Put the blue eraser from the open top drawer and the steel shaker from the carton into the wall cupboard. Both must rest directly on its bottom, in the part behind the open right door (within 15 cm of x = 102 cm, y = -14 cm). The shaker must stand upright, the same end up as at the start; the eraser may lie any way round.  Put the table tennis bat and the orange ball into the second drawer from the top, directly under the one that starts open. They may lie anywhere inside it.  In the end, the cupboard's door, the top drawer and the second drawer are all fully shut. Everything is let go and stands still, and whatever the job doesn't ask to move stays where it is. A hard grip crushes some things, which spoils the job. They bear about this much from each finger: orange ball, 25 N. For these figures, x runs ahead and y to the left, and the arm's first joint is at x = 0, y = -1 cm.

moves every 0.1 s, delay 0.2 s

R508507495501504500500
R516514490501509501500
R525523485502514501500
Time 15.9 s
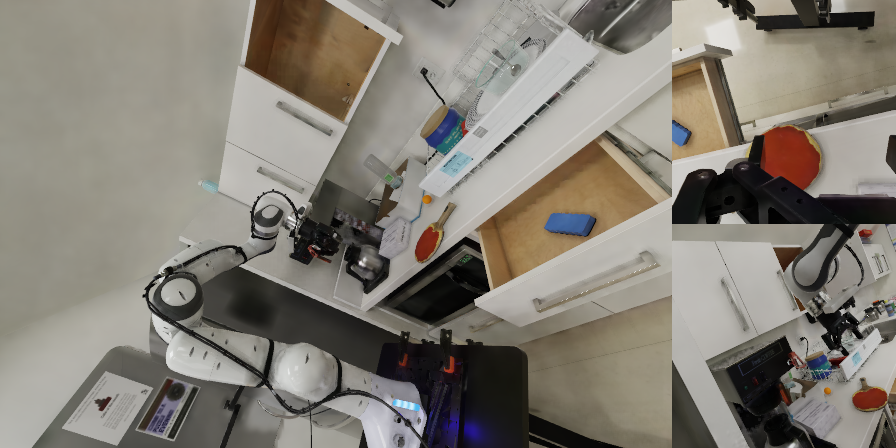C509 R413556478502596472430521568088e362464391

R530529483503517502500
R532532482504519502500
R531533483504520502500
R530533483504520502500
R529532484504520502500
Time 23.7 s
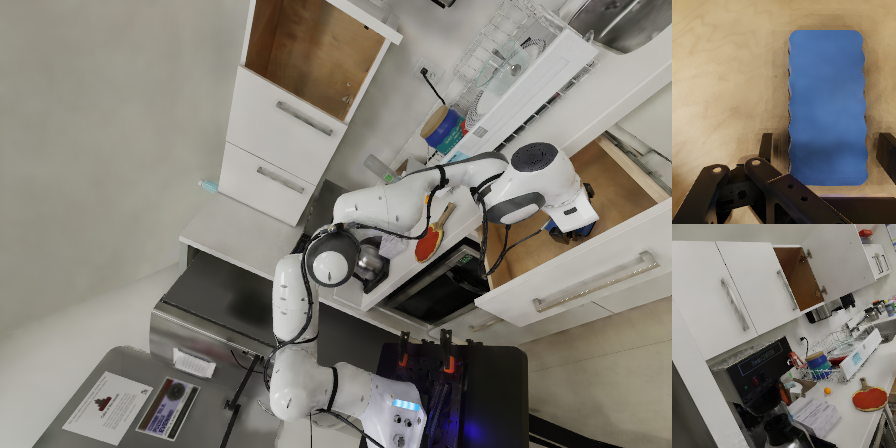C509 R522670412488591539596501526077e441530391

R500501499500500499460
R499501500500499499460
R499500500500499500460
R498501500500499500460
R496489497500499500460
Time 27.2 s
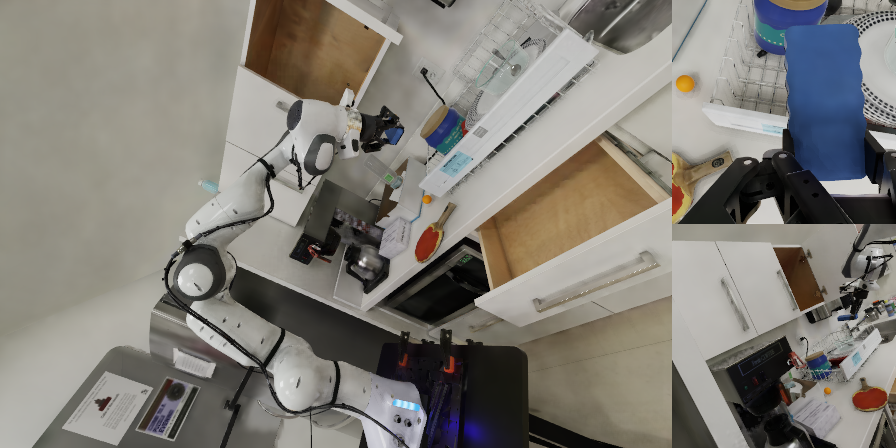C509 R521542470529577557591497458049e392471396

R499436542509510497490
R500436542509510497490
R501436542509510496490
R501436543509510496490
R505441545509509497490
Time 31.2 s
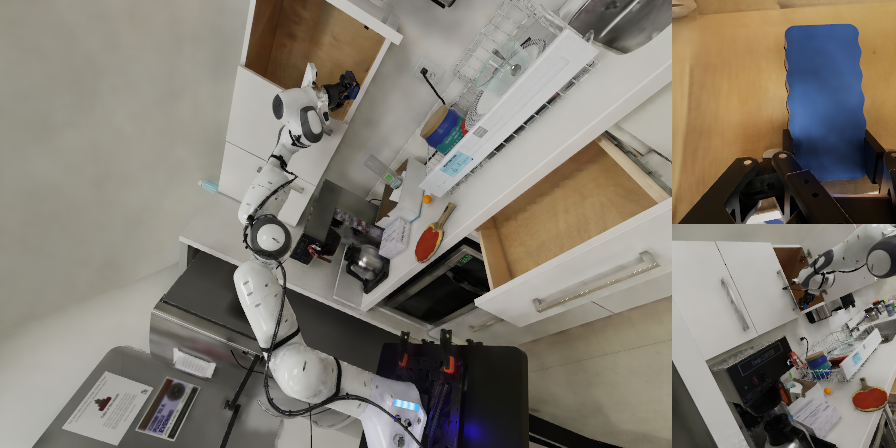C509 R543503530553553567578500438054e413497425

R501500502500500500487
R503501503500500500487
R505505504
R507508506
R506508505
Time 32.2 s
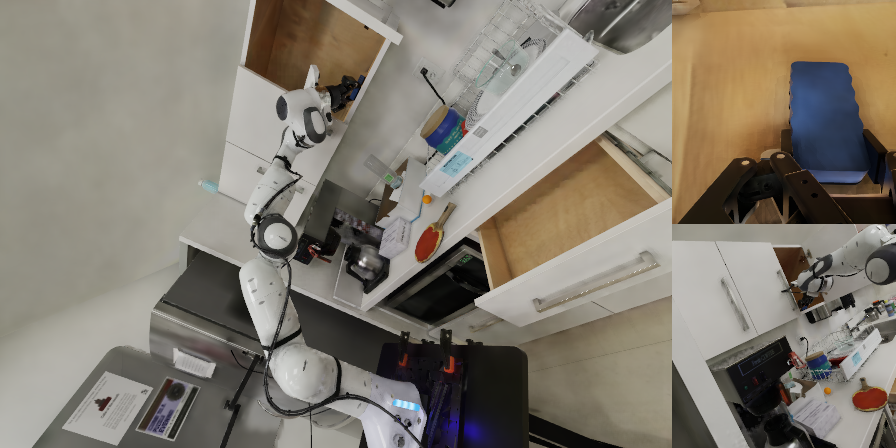C509 R544505533553552567579498439061e414501427

R495498491
R489490483
R480484474
R471477465
R461477461
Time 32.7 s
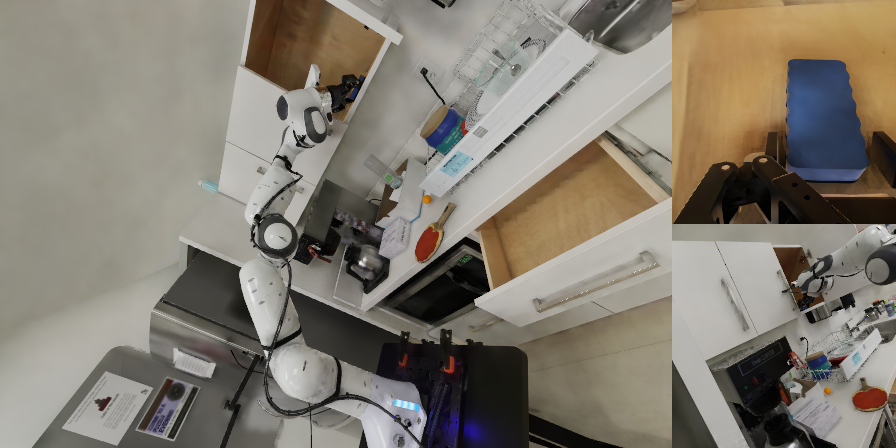C509 R544505531553553566579499438070e413498425

R451482460500498501500
R444497467497493498500
R440511474495488495500
R441523484493483491500
R443529491491480489500
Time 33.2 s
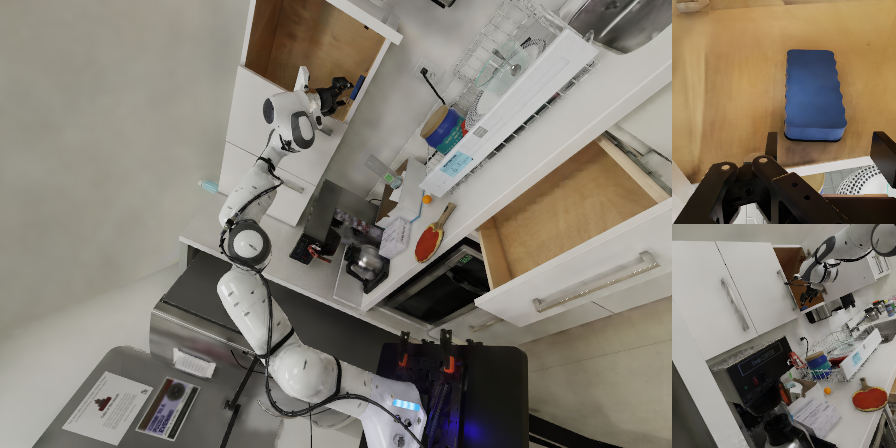C509 R534500522551553568581498441070e404485418

R449531496490478487500
R454529499490477486500
R458527501491477486495
R460526502491477486495
R460525503491477486494
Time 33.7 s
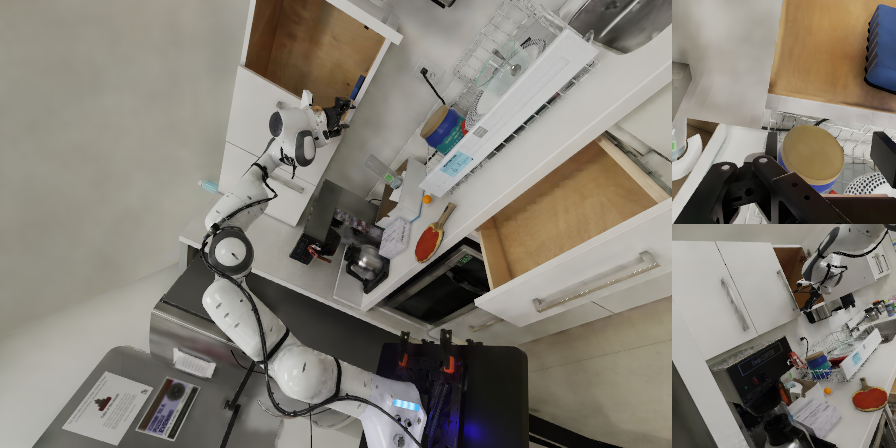C509 R519513524538556574592481466069e398478412

R460525504491476486500
R460525505490476486500
R460525505490476486500
R460524505491476486500
R461525505491476486500
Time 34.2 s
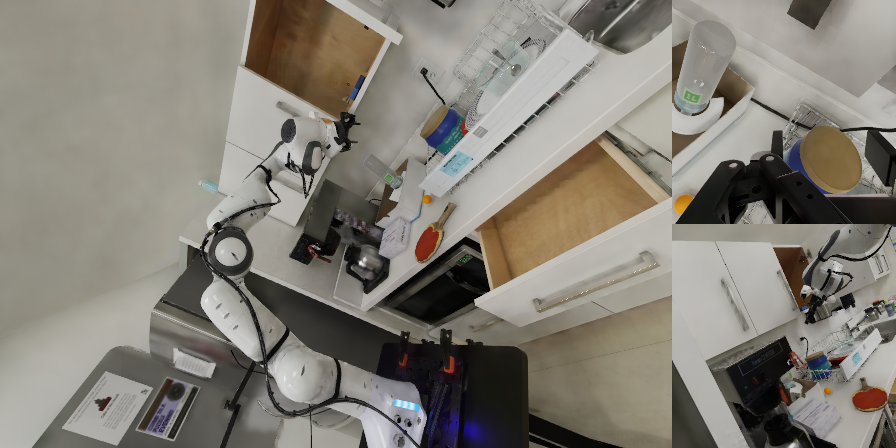C509 R509525529526560576593464496063e397478412

R462525505491475487500
R464526506491475487500
R466527507490476486495
R467529507490476485495
R467531508489476485494
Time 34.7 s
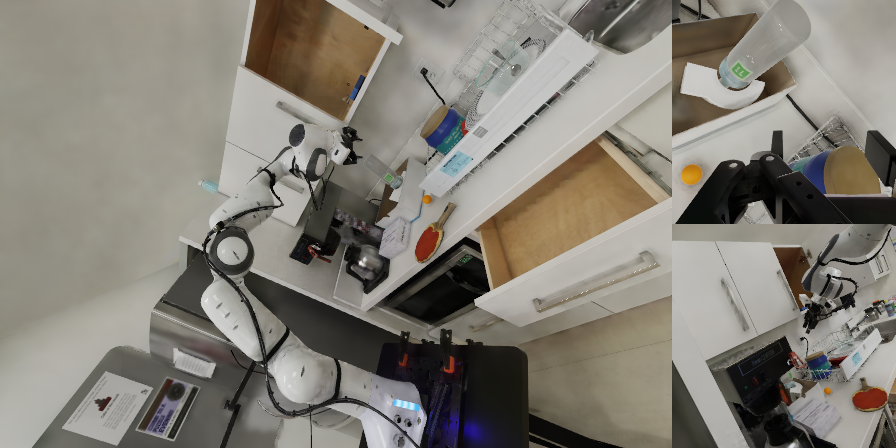C509 R497536534513565575583452527062e397478412

R467531508489475485500
R468530508489475485500
R468530508489475485500
R469530509490475485500
R469529510490475485500
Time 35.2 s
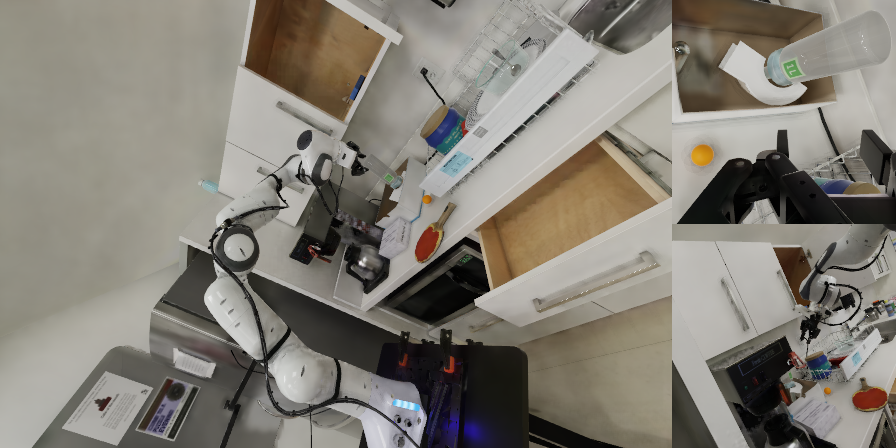C509 R486549538502573568563446556056e398480415

R470529510490475485500e496505512
R470528511490475485500e496505514
R471528511490475484494
R473527512490475484494
R474527511490475484494
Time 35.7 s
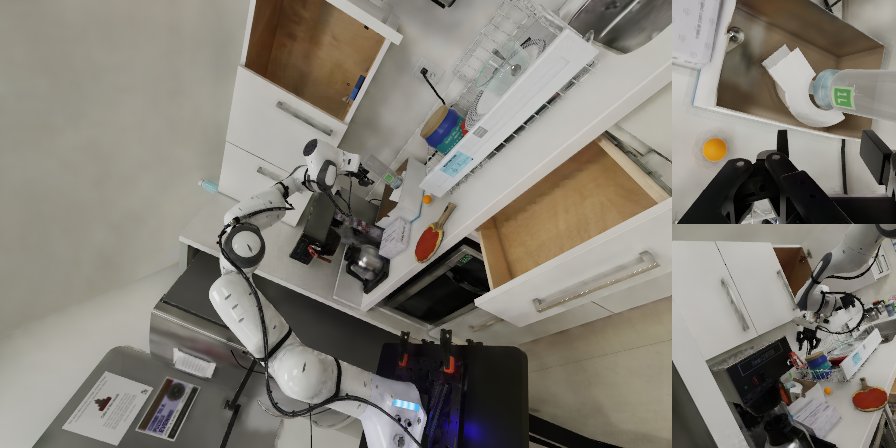C509 R474561543495581559535446577055e399482420

R476527511490475485500
R477527511490475485500
R478526512490475485500
R479525513490475485500
R480523514490474485500
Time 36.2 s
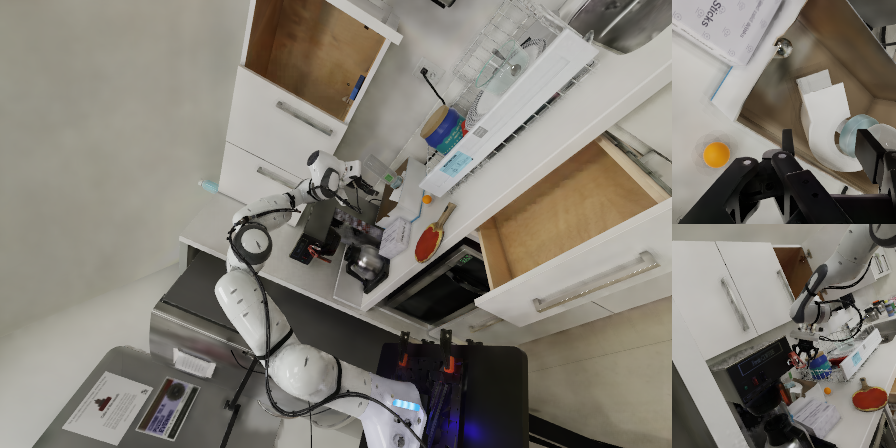C509 R464574547493588547503454588050e398486426

R483522514490474485500
R485520515490474484500
R487519515491475484500
R488518516491475485500
R489517516491474485500
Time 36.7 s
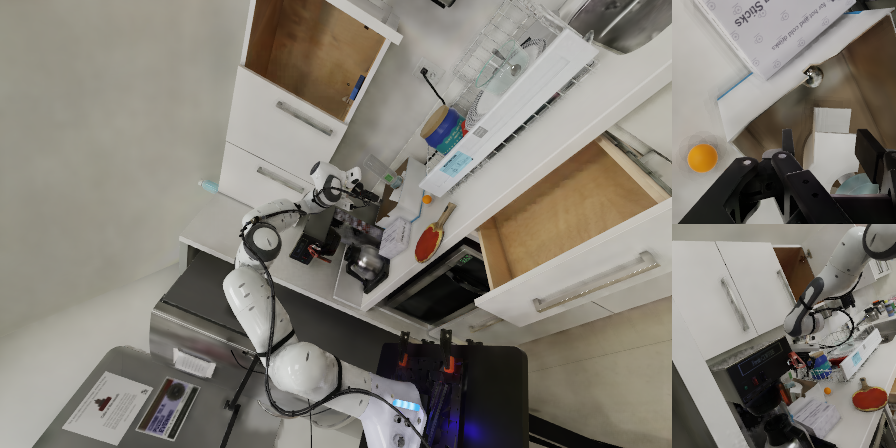C509 R456584552495594533470467589050e397491433

R492515516491475485500
R497508513493481488500
R498506513494483489500
R500503511494484490500
R500502510494484490500
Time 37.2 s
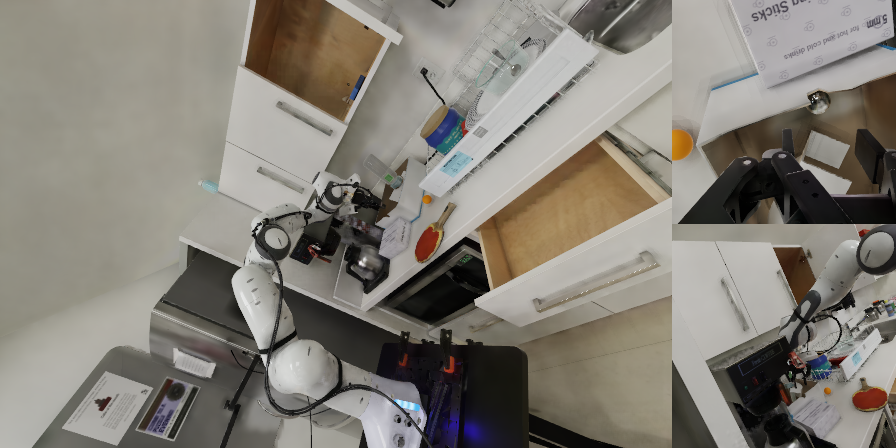C509 R451592557501597523445481581050e396497439

R500501510495487491500
R500500509496488492500
R501500509497489492500
R501499508497489493500
R501499508496488492500
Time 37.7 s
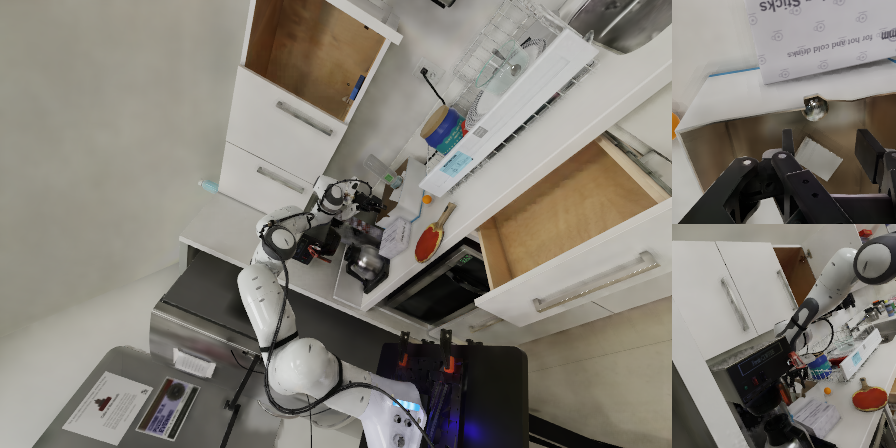C509 R449595559505598518433490574050e395501443

R501498507497490493500
R502496506498492494500
R502494504499495496500
R504493502499496496500
R504492501499496496500
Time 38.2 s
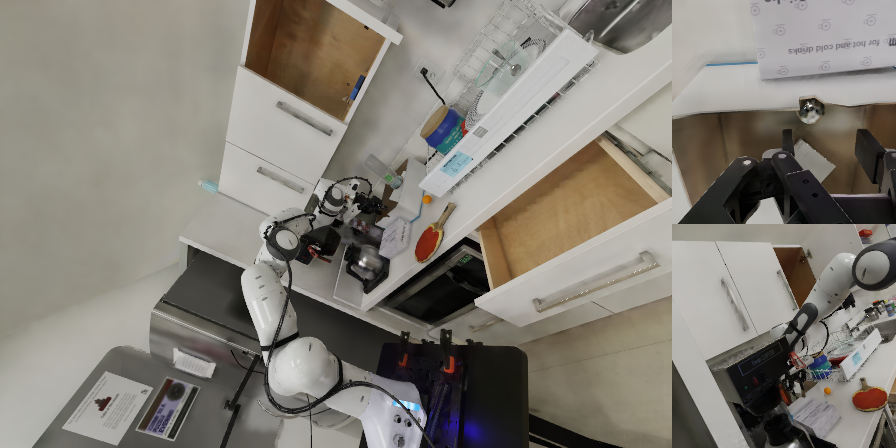C509 R448598561507599516427495568050e395504445

R503492501499496496500
R501493501499497497500
R500495501
R500497500
hold
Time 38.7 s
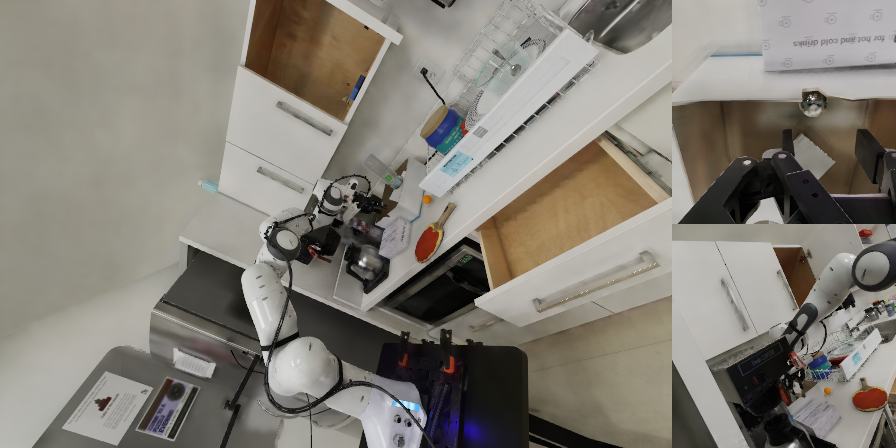C509 R449596562510598515425498566050e395504445

hold
hold
hold
hold
hold
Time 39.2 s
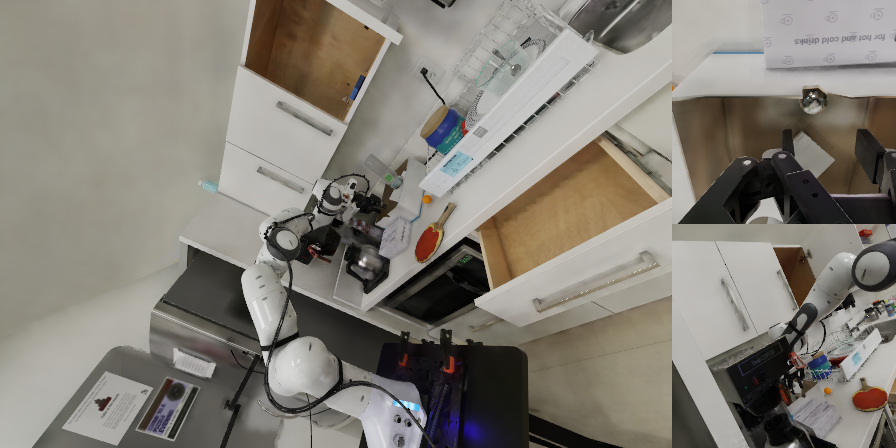C509 R450596562510598515425498566050e395504446

R499508499499500502495
R498517499497500503495
R499525500496500505500
R500529503496500505500
R500525506498500505500
R500523507498500505500
R500519507499501505500
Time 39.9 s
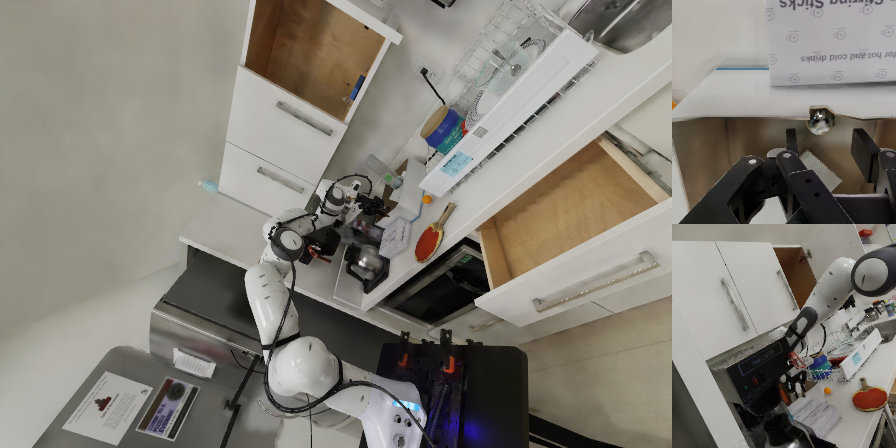C509 R449602560508599509425500566044e395508447

R499516508500501505500
R499512508500501504500
R498511507501500504500
R498510507501500505500
R497511507501500505500
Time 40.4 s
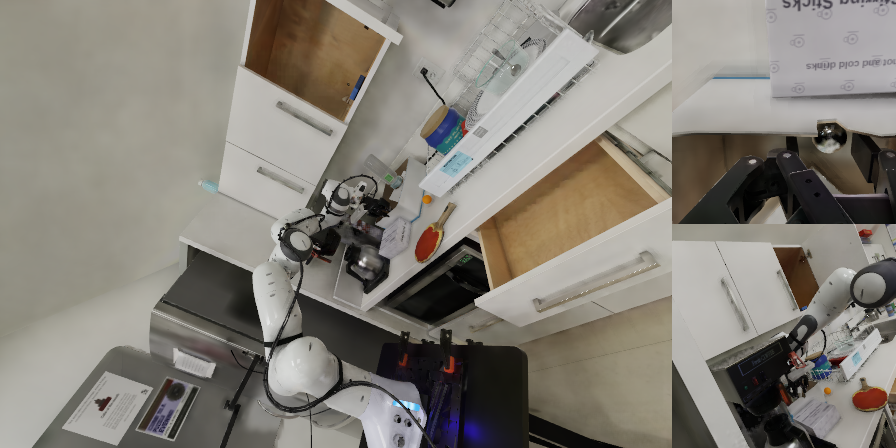C509 R450608560506600505425501566044e397514450

R497512507500501505500
R497510507501501505500
R497507507502501504500
R496504507502501504500
R496502506502500504500
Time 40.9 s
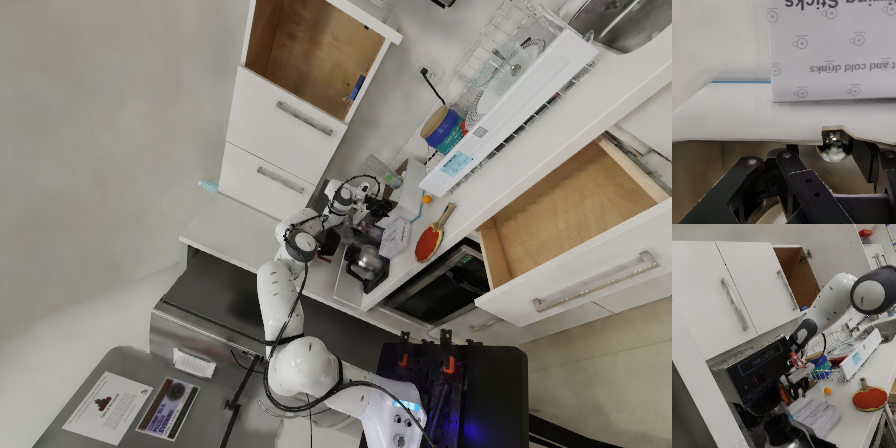C509 R450611560505600503425502566044e397517451

R496501506502500504500
R496502506502501504500
R497502505502501503500
R498502503
R500501502
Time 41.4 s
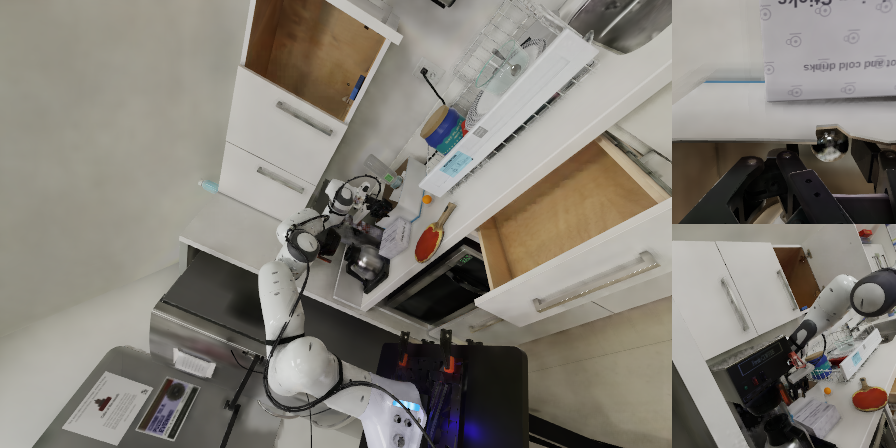C509 R449611561503600504425499566044e398518451

R500500501
hold
hold
hold
hold
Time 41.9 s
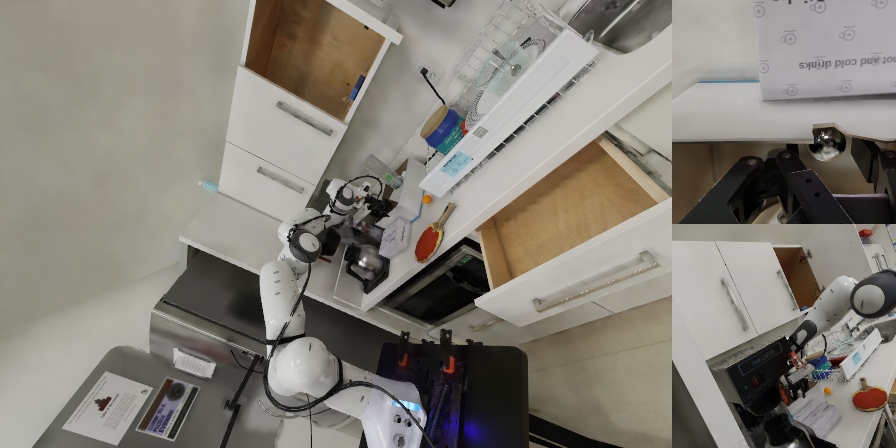C509 R449612561501600505425498566044e398519451

R500500499500500500460
R500500499500500500460
R500500499500500500460
R500500499500500500467
R500500499500500500474
R500500499500500500474
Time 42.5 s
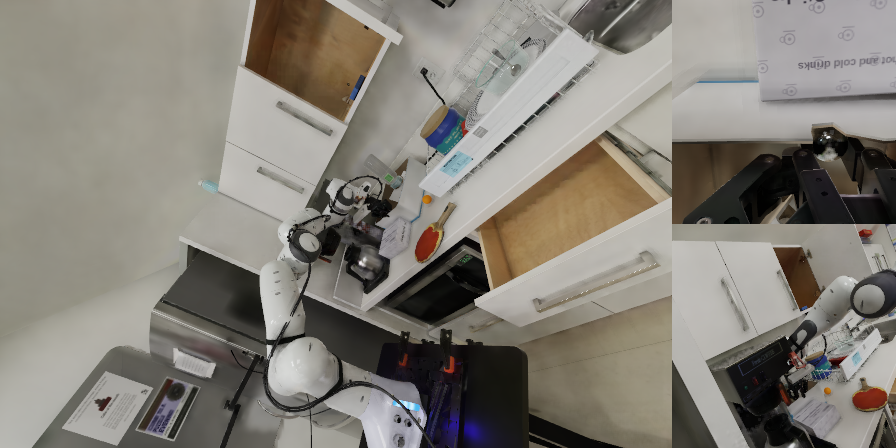C509 R449612561501600505425498566026e398519451

R502488498503500497474
R504475497506500495490
R506453494509500492490
R507434488510500490490
R507420482510500489490
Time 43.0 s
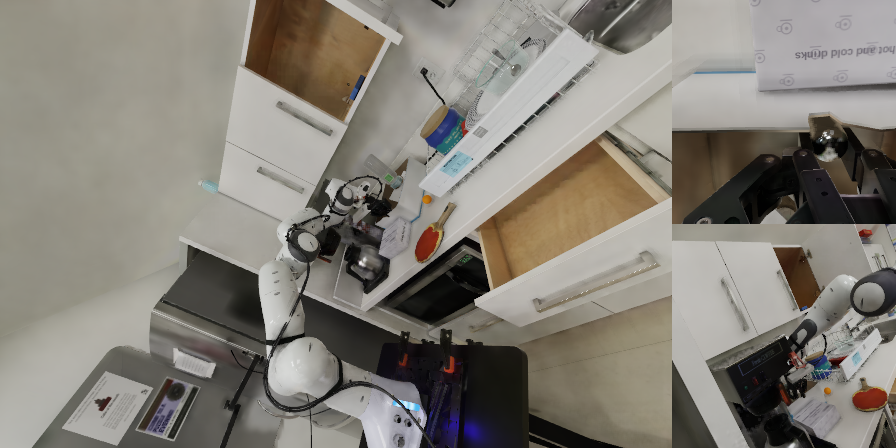C509 R450608564504599511425496566026e397514449

R505415478509501489490
R506422470507499490490
R507432463506497490490
R510456453502493492490
R513476446499489494490
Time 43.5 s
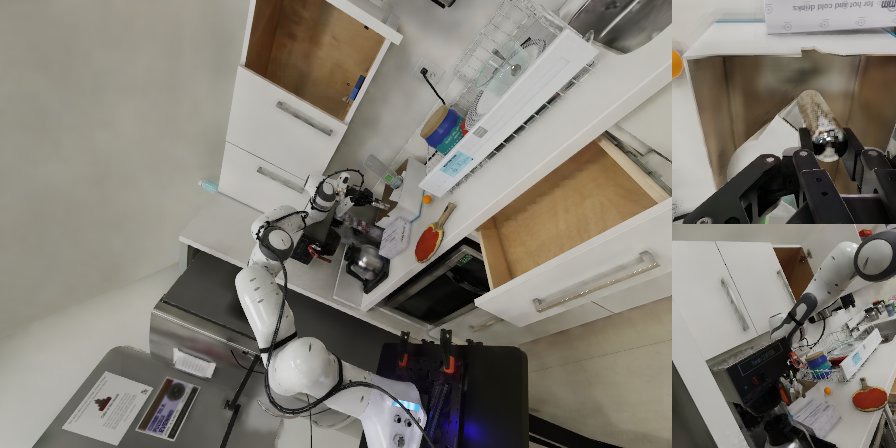C509 R453579562514596525424494565026e394496440

R514492441497487496490
R514500442497485498490
R512504444497485499490
R510504446498485500490
R510506449498485500490
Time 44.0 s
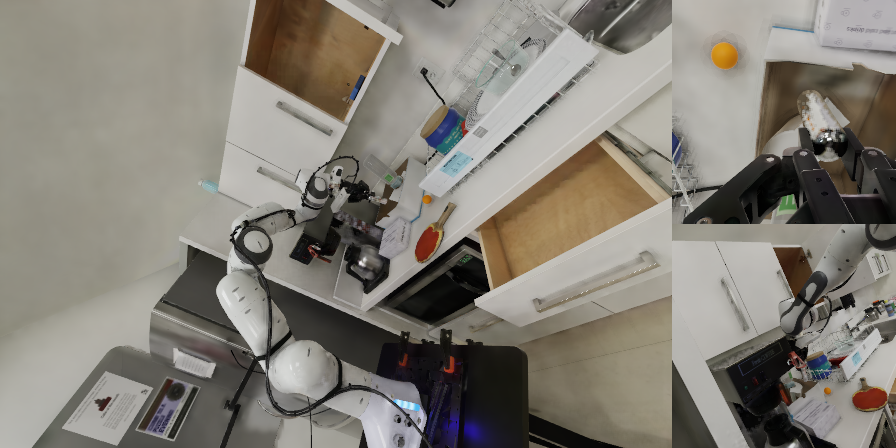C509 R461574545514596524415499553026e393485428

R510507450498485500490
R511508452497486500490
R512510453497486500490
R513511454497486500490
R514513455497487500490
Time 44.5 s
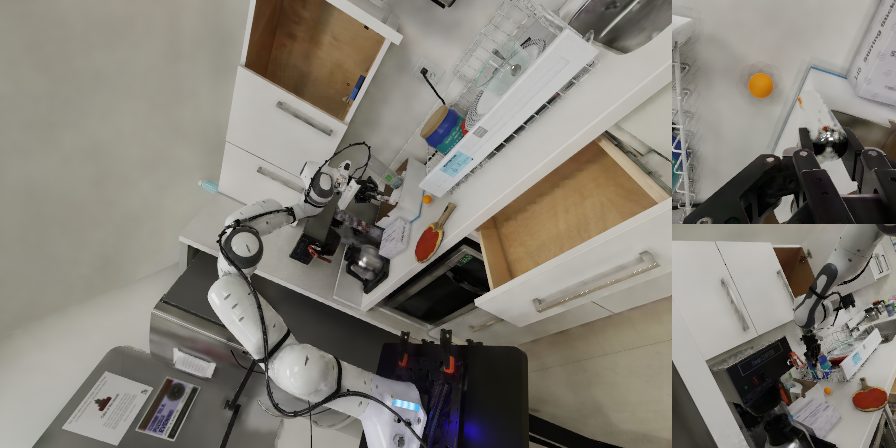C509 R467578527509597522407500536026e395481420

R514514455497487500490
R514514455497487500490
R514514456496487500490
R514513456496487500490
R514513457496487500490
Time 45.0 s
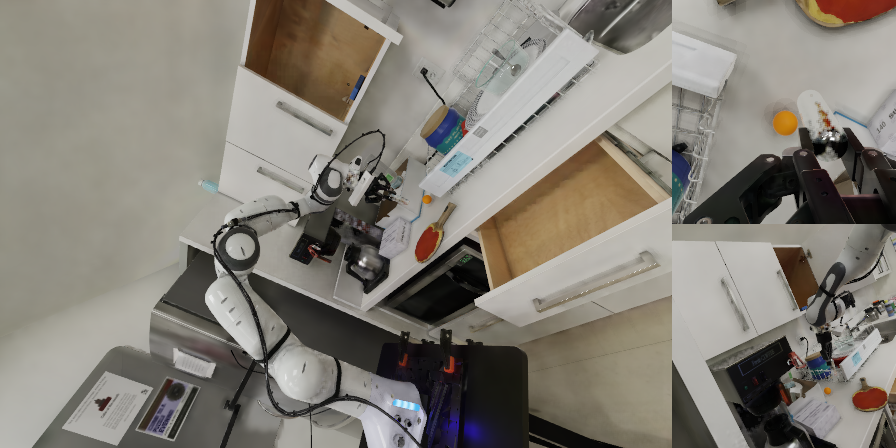C509 R475585512505598518402501520026e397480416

R513513457496487500490
R514513457496487501490
R514514456496487501490
R515514457496487501490
R516515458496488501490
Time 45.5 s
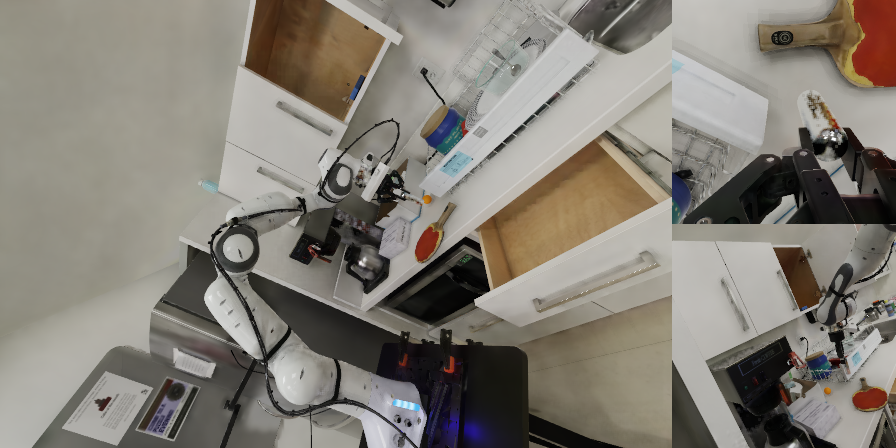C509 R482591496502599514400502504026e401480412

R517517458495488501490
R518518459495487500490
R519521459495487500490
R519522460495488500490
R514517470495491499490
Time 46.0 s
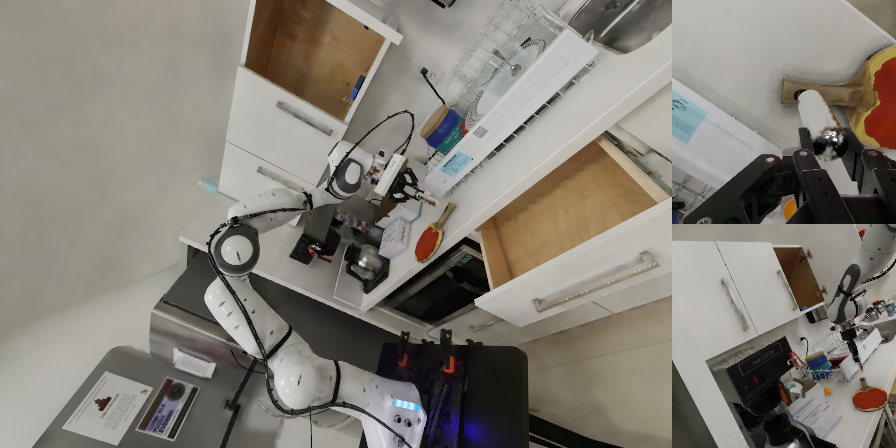C509 R489597481499599510401500488026e404481409

R510519477496493499490
R507520485496495499490
R506521488497495498490
R507519490497496498490
R507518492498498497490
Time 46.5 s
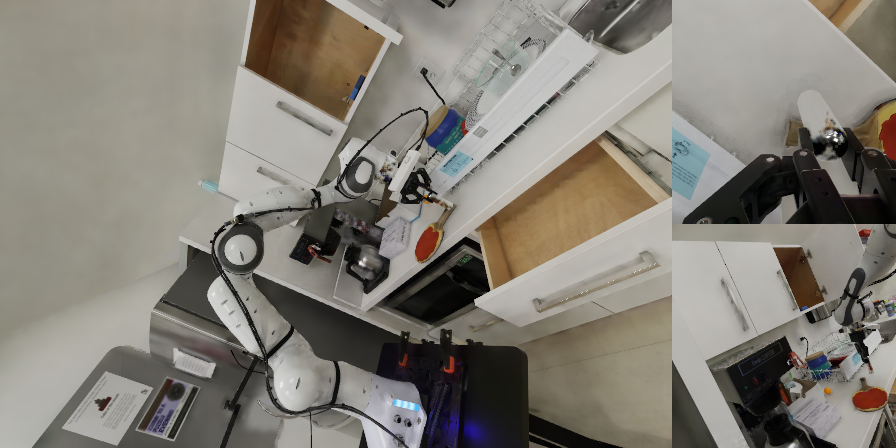C509 R492604473496600507402498480026e407483408

R507515494498499497490
R506513495499499497490
R506511496499499497490
R506511496499499497490
R506511496499499497490
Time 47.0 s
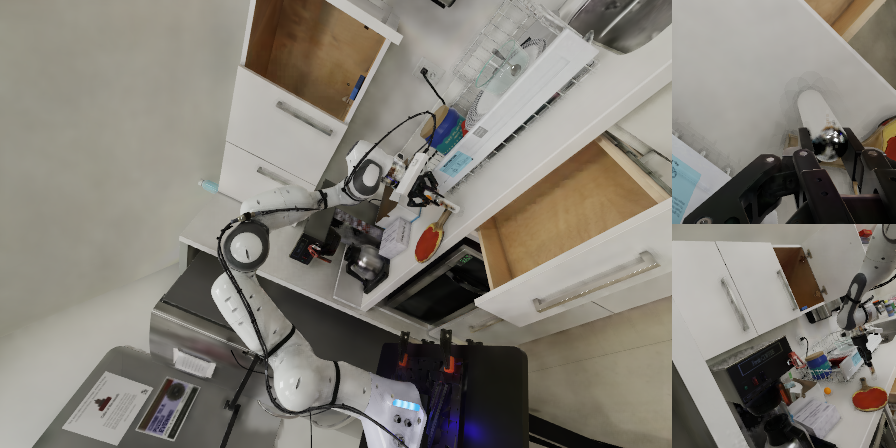C509 R492609472496600506402497479026e410485409

R505511496499499497490
R505508496499499497490
R505506495499499497490
R505503495498499497490
R505502495498499497490
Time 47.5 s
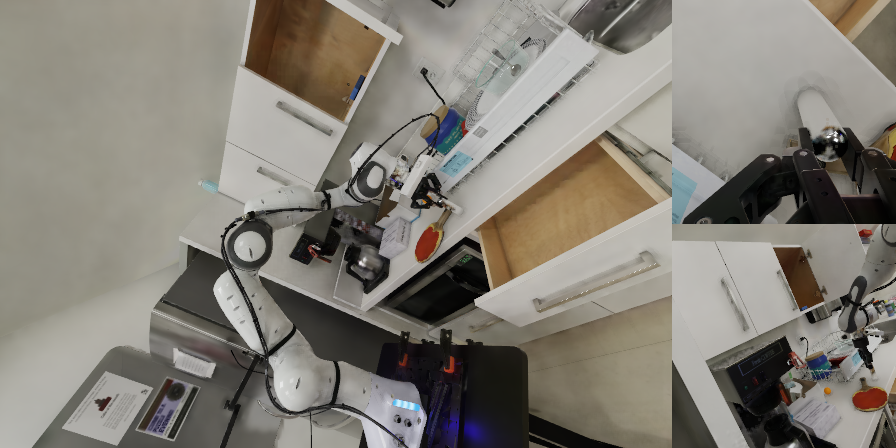C509 R492612473496600506402497479026e411486410

R505501496499499497490
R505501496499499497490
R504501496
R502501497
R501501498
